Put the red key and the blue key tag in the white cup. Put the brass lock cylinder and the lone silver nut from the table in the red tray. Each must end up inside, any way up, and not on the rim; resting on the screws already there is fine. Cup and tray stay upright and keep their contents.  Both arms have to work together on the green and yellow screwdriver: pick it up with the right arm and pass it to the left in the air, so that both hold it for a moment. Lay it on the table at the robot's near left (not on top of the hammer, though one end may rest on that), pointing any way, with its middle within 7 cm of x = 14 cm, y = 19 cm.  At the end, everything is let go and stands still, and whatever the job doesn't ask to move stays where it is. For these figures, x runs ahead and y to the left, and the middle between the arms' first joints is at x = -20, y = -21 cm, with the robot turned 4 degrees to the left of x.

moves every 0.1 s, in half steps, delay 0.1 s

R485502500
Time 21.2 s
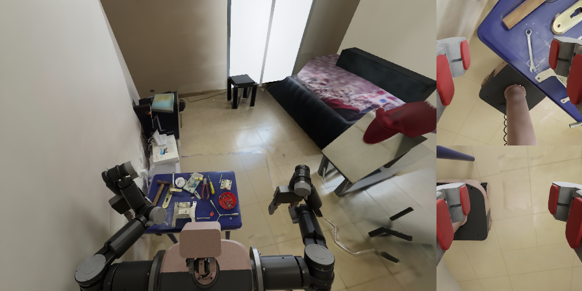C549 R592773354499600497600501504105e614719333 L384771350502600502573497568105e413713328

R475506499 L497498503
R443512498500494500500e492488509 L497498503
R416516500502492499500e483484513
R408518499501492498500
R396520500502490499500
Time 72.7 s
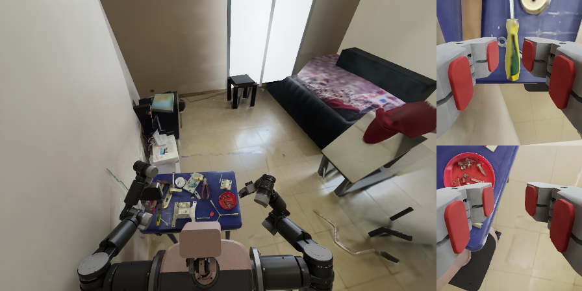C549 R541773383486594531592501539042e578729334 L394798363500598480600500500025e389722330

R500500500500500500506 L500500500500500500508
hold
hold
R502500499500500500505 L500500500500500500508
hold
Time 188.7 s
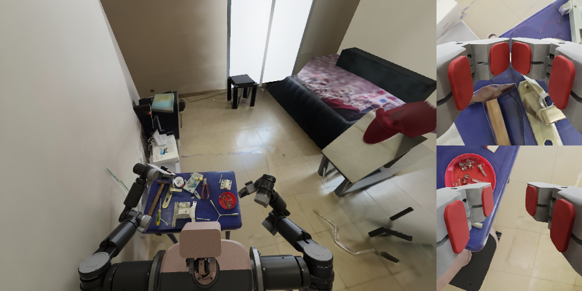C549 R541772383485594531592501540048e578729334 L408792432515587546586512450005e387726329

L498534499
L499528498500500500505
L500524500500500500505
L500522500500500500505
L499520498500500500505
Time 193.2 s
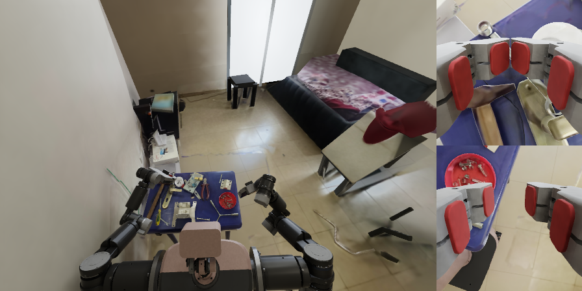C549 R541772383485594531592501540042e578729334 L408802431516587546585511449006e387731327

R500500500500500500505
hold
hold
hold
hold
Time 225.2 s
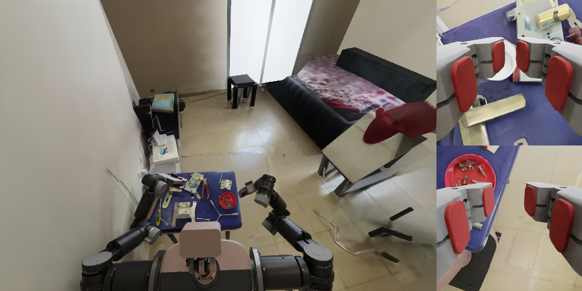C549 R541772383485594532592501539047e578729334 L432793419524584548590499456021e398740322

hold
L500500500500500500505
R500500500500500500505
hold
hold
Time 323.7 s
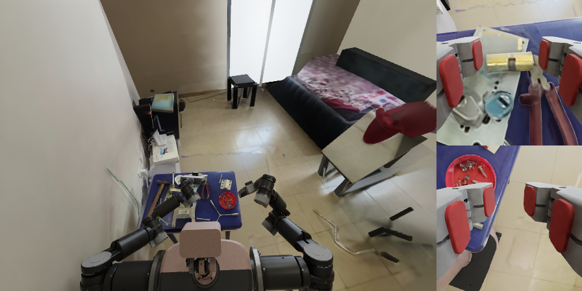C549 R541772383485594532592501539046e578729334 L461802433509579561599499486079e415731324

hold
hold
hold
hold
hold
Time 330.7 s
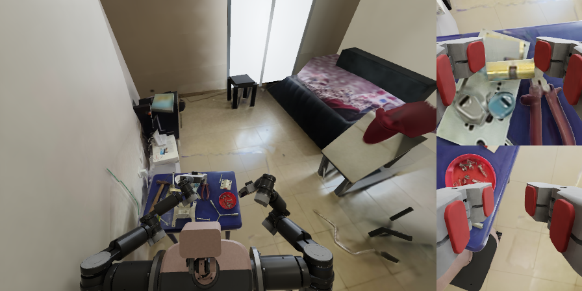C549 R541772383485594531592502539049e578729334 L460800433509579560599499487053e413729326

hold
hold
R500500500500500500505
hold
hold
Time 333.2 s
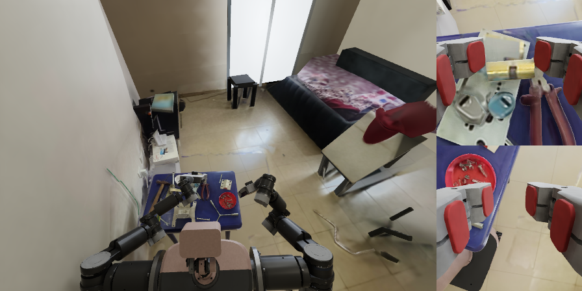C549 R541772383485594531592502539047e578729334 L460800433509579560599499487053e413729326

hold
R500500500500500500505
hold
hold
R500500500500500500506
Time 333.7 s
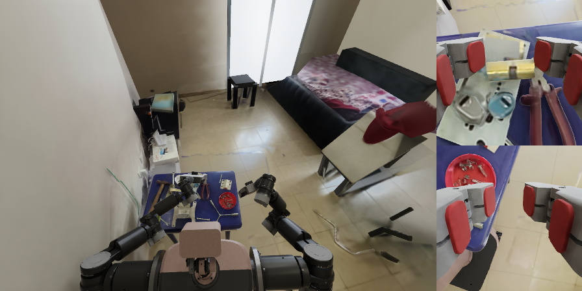C549 R541772383485594531592502539048e578729334 L460800433509579560599499487053e413729326

hold
hold
hold
hold
hold
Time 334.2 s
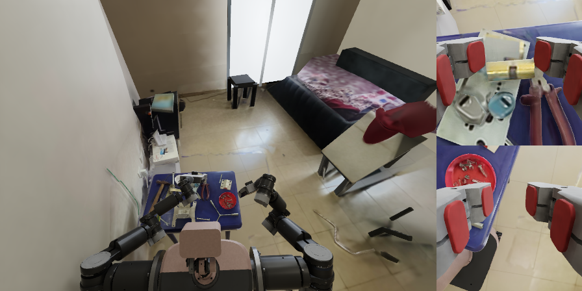C549 R541772383485594531592502539045e578729334 L460800433509579560599499487053e413729326

hold
hold
hold
hold
R500500500500500500505
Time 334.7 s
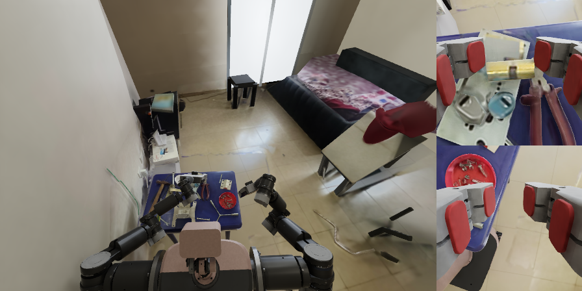C549 R541772383485594531592502539049e578729334 L460800433509579560599499487053e413729326

L500506500
L500510500
L500514500
L500514500
L500508500
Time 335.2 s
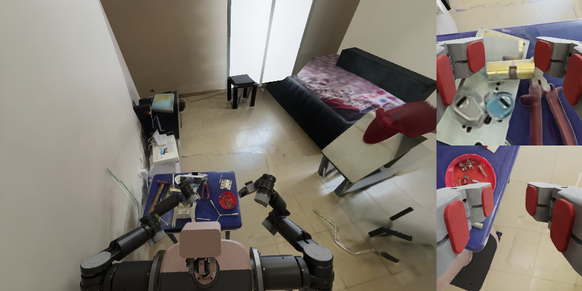C549 R541772383485594531592502539044e578729334 L460802433509579560599499486053e413729326

hold
hold
hold
hold
R500500500500500500505
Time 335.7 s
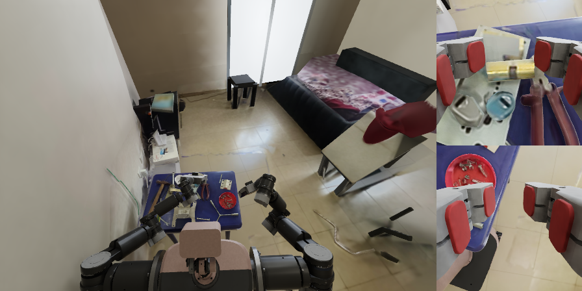C549 R541772383485594531592502539048e578729334 L460802433509579560599499486053e413730325

hold
hold
hold
hold
hold
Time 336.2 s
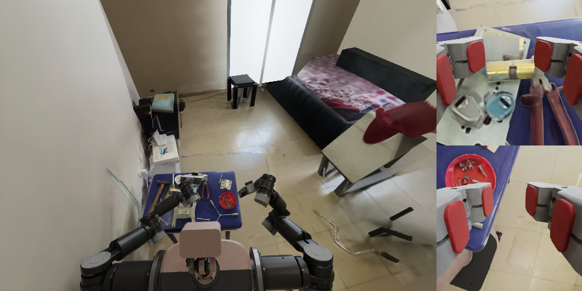C549 R541772383485594531592502539046e578729334 L460802433509579560599499487053e413730325

hold
R500500500500500500506
hold
hold
R500500500500500500505
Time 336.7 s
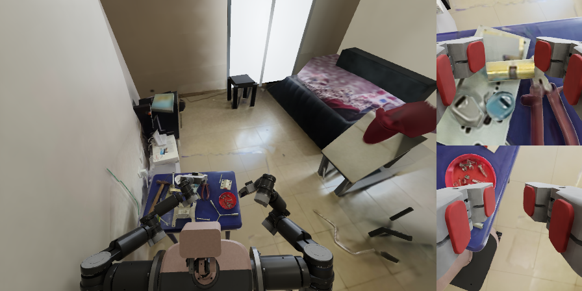C549 R541772383485594531592502539047e578729334 L460802433509579560599499487053e413730325

hold
hold
hold
hold
hold
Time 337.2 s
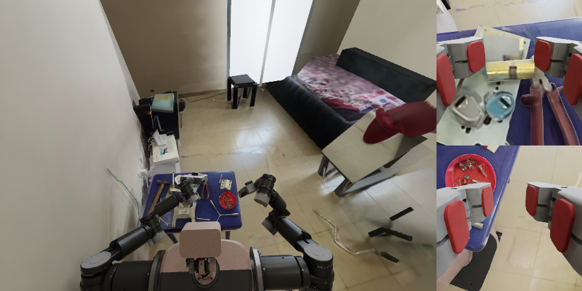C549 R541772383485594531592502539048e578729334 L460802433509579560599499487053e413730325

hold
hold
hold
hold
L500500500500500500529
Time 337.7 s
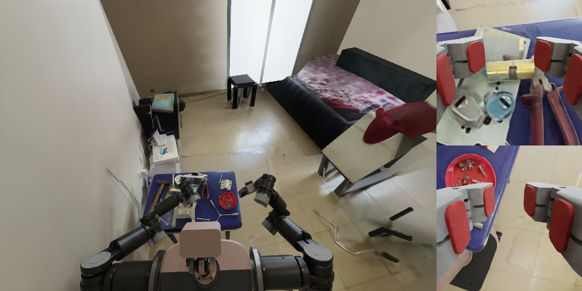C549 R541772383485594531592502539045e578729334 L460802433509579560599499487053e413730325

L500498500500500500529
L500498500500500500508
hold
L500500500500500500505
hold
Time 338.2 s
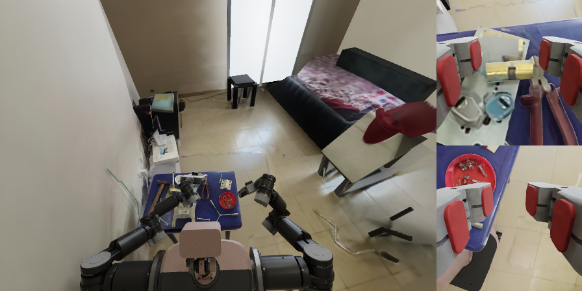C549 R541772383485594531592502539048e578729334 L461802434509579560599499486076e413730325

hold
hold
hold
hold
hold
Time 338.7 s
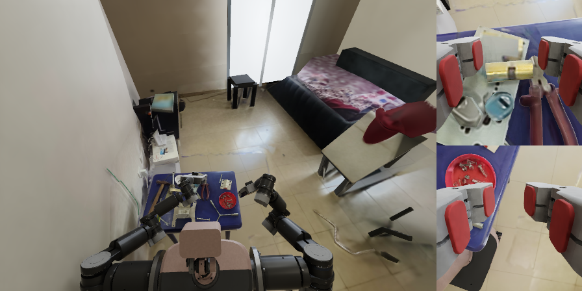C549 R541772383485594531592502539045e578729334 L461802434509579560599499486078e413730325

hold
hold
hold
R500500500500500500505
hold
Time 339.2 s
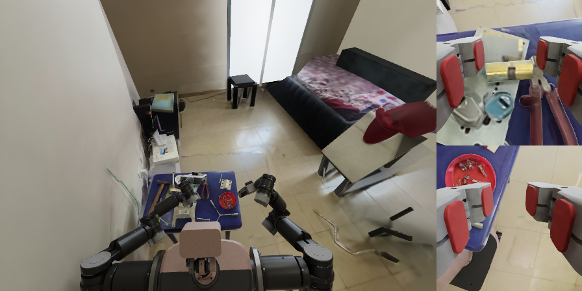C549 R541772383485594531592502539048e578729334 L461802434509579560599499486079e413730325

hold
hold
L498500501500500500505
hold
hold
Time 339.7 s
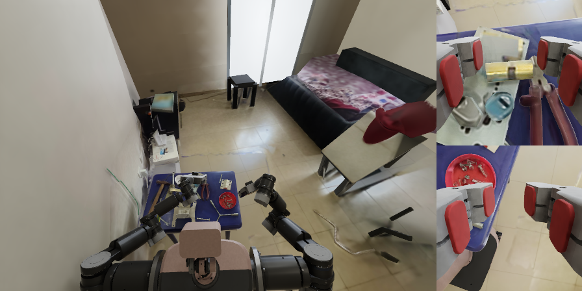C549 R541772383485594531592502539044e578729334 L461802434509579560599499486073e413730325

R500500500500500500505 L500500500500500500507
hold
hold
R500500500500500500505
hold
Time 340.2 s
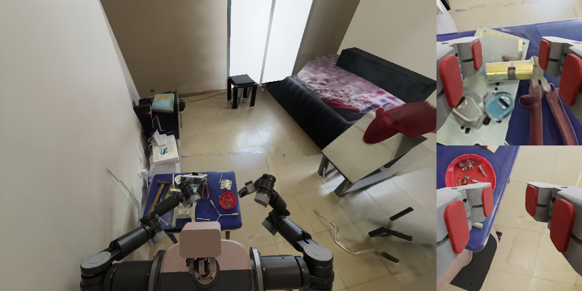C549 R541772383485594531592502539048e578729334 L461802434509579560599499486076e413730325

hold
hold
hold
L502500499500500500506
hold
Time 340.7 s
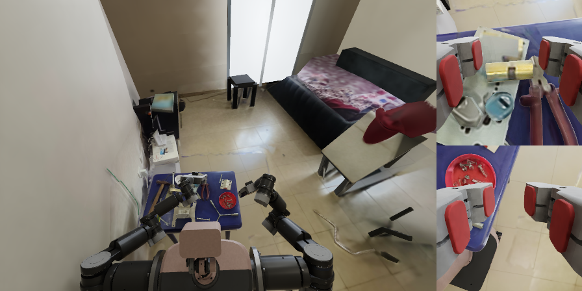C549 R541772383485594531592502539044e578729334 L461802434509579560599499486075e413730325

hold
hold
hold
R500500500500500500505
hold
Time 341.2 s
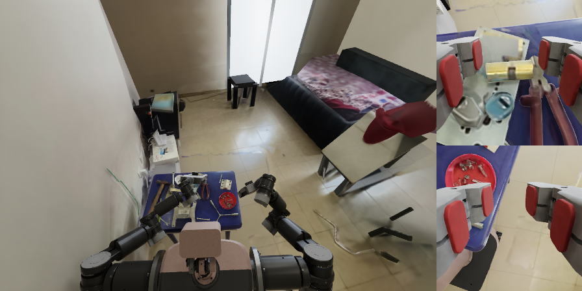C549 R541772383485594531592502539048e578729334 L461802434509579560599499486078e413730325

hold
L500500500500500500506
hold
hold
L500500500500500500505
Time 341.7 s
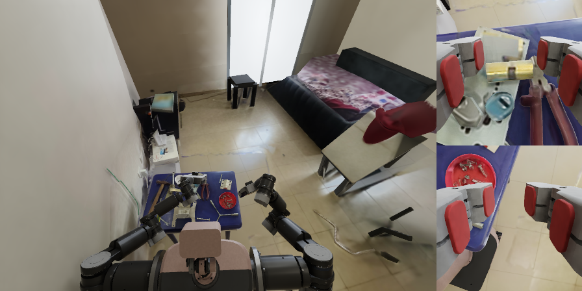C549 R541772383485594531592502539044e578729334 L461802434509579560599499486077e413730325

R500500500500500500506
hold
hold
R500500500500500500505
L500500500500500500505
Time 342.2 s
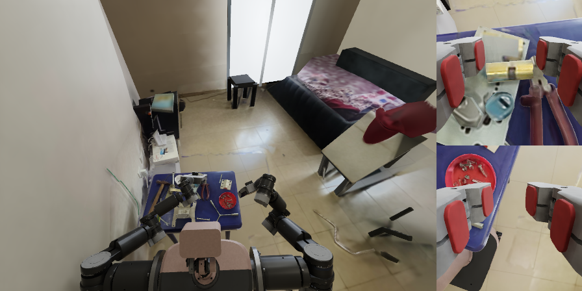C549 R541772383485594531592502539048e578729334 L461802434509579560599499486080e413730325

hold
hold
L500500500500500500507
hold
hold
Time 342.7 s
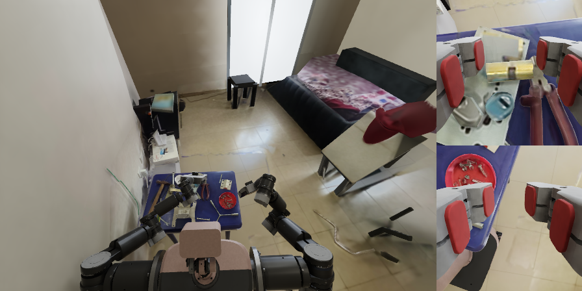C549 R541772383485594531592502539045e578729334 L461802434509579560599499486077e413730325

R500500500500500500505
hold
L500500500500500500506
hold
hold
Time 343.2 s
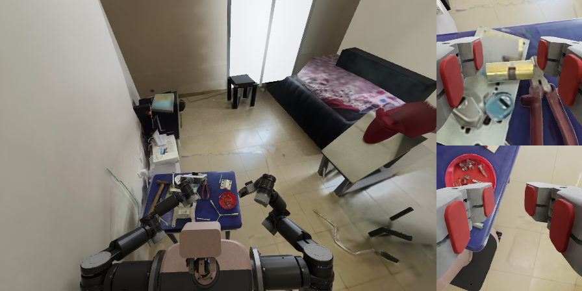C549 R541772383485594531592502539048e578729334 L461802434509579560599499486075e413730325

L500500500500500500505
hold
R500500500500500500505
hold
hold
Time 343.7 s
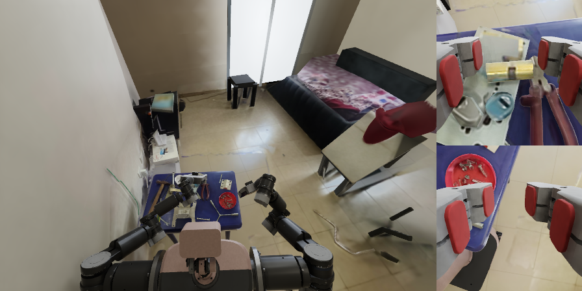C549 R541772383485594531592502539042e578729334 L461802434509579560599499486072e413730325

R498500501500500500506 L500500500500500500506
hold
hold
L499500490500498500505
L498500480
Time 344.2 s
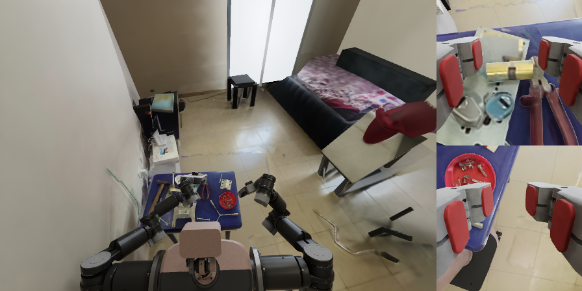C549 R541773383485594531592501539049e578729334 L460802433509579560599499487076e413730325

L497502478500496500500
L496502478
L500502487
L501502496
hold
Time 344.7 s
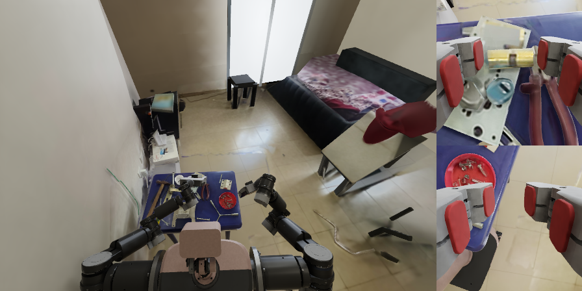C549 R541773383485594531592501539044e578729334 L460802429507579561599499489077e412734323

hold
hold
hold
R500500500500500500505
hold
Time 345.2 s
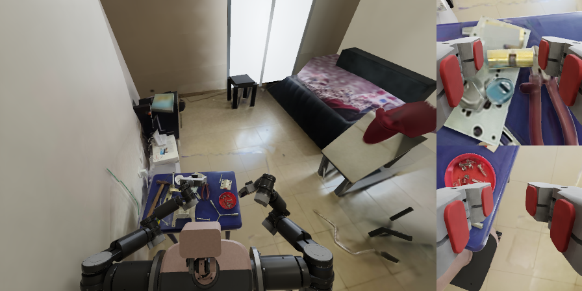C549 R541773383485594531592501539048e578729334 L460802429507579561599499489077e412734323

hold
hold
hold
hold
hold
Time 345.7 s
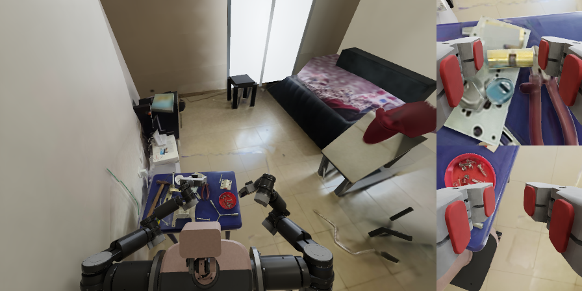C549 R541773383485594531592501539044e578729334 L460802429507579561599499489077e412734323

hold
hold
hold
R502500499500500500505
hold
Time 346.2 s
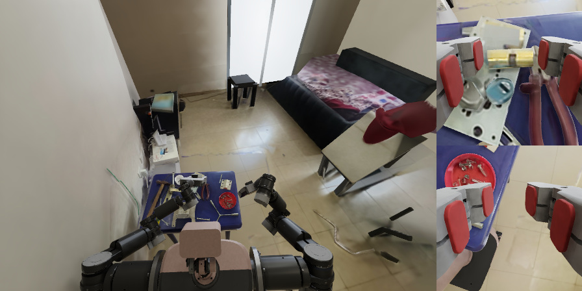C549 R541773383485594531592501539048e578729334 L460802429507579561599499489077e412734323

hold
hold
hold
hold
hold
